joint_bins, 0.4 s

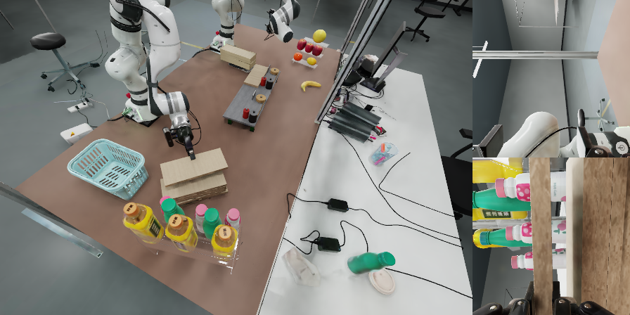R joints 13 20 -22 -155 -146 104 -87, 497 -751 148, 75 -65 -8, -6 6 -100, 18. L joints -52 33 25 -95 25 44 -57, 362 456 352, -68 73 -5, 3 -3 -100, 74. Camera 857 -1146 874, -21 55 -81, 89 44 7

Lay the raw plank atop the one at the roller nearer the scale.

153 86 147 107 160 129 99 0 128 128 128 128 128 128 128 214
